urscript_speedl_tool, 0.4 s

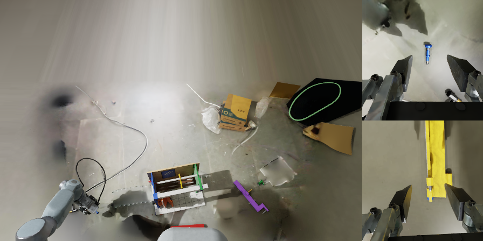R 771 1481 67, 27 93 25, -17 30 -94, 49. L -522 1489 272, 6 99 -10, -51 -6 -86, 49. Camera 1564, -1 87 50, 100 2 0

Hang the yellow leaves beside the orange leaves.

speedl(in_tool([0.028, 0.001, 0.005, -0.01, 0.06, -0.02]), a=5) # right
rq_move(128) # right
speedl(in_tool([0.000, 0.000, 0.000, 0.00, 0.00, 0.00]), a=5) # left
rq_move(128) # left
